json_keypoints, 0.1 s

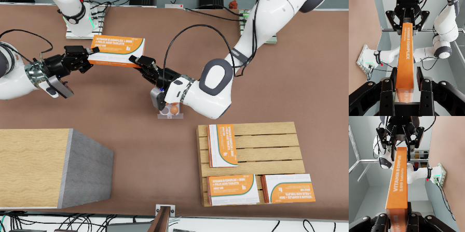R 436 -246 407, -44 90 -1, -1 -1 -100, 25. L 472 -111 409, -51 -86 -2, -1 -2 100, 37. Camera 876 35 1040, -32 0 -95, -2 100 0
{"right": {"points": [488.4, -353.9, 407.6, 435.9, -245.7, 428.9, 435.6, -246.3, 384.1]}, "left": {"points": [532.9, -8.0, 411.7, 471.7, -111.9, 437.7, 472.3, -110.8, 380.3]}}

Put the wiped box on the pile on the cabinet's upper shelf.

{"right": {"points": [490.0, -356.9, 409.2, 437.6, -248.9, 418.5, 437.4, -249.2, 398.5]}, "left": {"points": [531.5, -8.4, 410.6, 469.8, -112.2, 435.9, 470.4, -110.6, 378.2]}}
